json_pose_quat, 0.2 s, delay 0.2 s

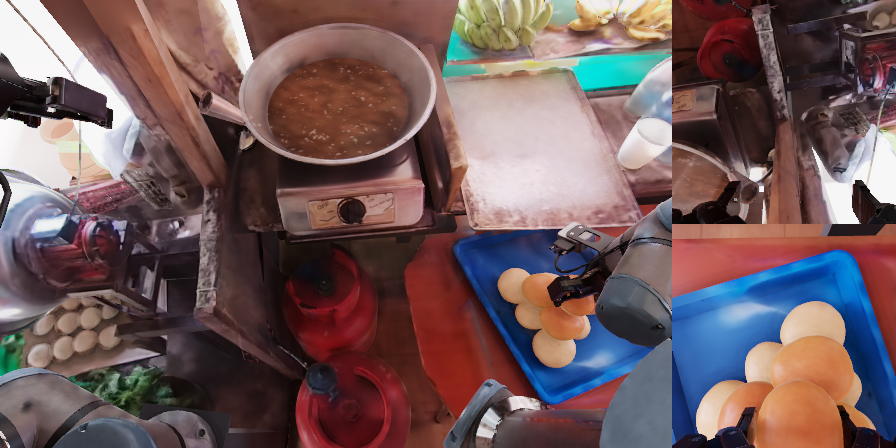R 342 -386 108, 0 0 -100, -17 99 0, 65. L 377 372 498, 46 1 -89, -3 100 0, 88. Camera 80 -1 842, 46 10 -88, 11 -99 -5
{"right": {"position": [0.342, -0.386, 0.108], "rotation": [0.001, 0.085, -0.996, -0.001], "gripper": 0.065}, "left": {"position": [0.377, 0.372, 0.498], "rotation": [0.237, -0.013, 0.971, 0.002], "gripper": 0.088}}

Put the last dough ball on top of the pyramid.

{"right": {"position": [0.343, -0.386, 0.201], "rotation": [-0.001, 0.085, -0.996, 0.002], "gripper": 0.087}}
